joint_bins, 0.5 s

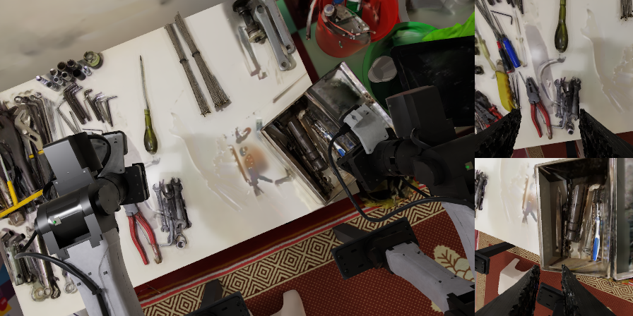R joints -4 78 83 -85 -20 -15, 248 -188 218, 17 33 -93, 23 -93 -28, 25. L joints -1 107 109 -80 2 13, 387 221 195, 19 -3 -98, -26 -97 -2, 60. Camera 295 22 874, 6 -3 -100, -40 -92 0

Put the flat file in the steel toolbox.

128 126 126 128 128 129 64 128 129 129 127 128 129 163
